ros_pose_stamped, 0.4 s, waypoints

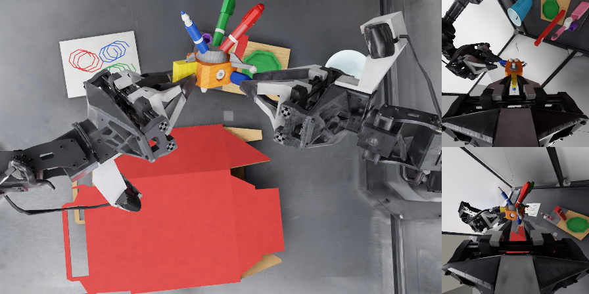R 111 -89 345, 39 81 -43, 43 -58 -69, 27. L 116 -1 337, 53 -80 -26, 52 55 -65, 12. Camera 1 -9 867, 6 -7 -100, -2 -100 7
right_pose: {position: {x: 0.1111, y: -0.0895, z: 0.3450}, orientation: {x: -0.841, y: -0.103, z: -0.289, w: 0.446}}
right_gripper: {position: 0.0272}
left_pose: {position: {x: 0.1158, y: -0.0014, z: 0.3366}, orientation: {x: 0.096, y: 0.787, z: -0.463, w: 0.396}}
left_gripper: {position: 0.0119}

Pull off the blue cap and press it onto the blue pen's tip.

right_pose: {position: {x: 0.1160, y: -0.0800, z: 0.3326}, orientation: {x: -0.842, y: -0.104, z: -0.284, w: 0.446}}
right_gripper: {position: 0.0281}
left_pose: {position: {x: 0.1156, y: -0.0013, z: 0.3368}, orientation: {x: 0.096, y: 0.787, z: -0.463, w: 0.396}}
left_gripper: {position: 0.0000}
